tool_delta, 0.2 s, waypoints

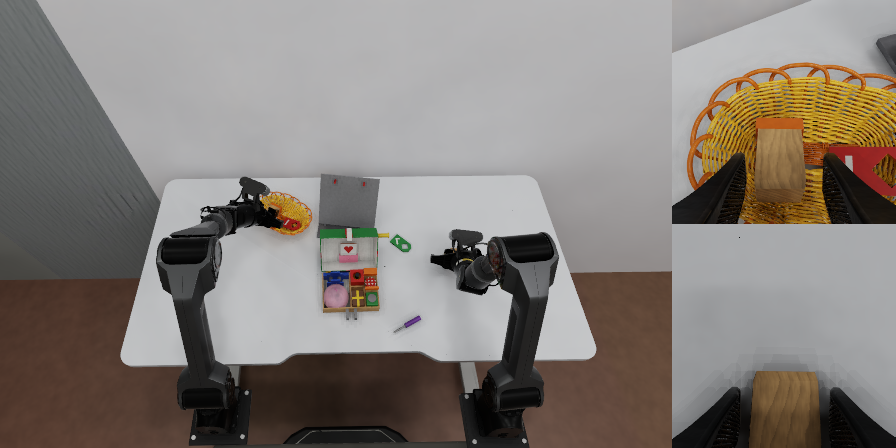R 339 1013 552, 9 71 69, 99 0 -13, 41. L -193 958 665, 31 70 64, 90 0 -44, 42. Camera 1027, 0 84 54, 100 0 0

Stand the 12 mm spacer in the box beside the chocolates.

R498500481500500500502 L500500500500500500501
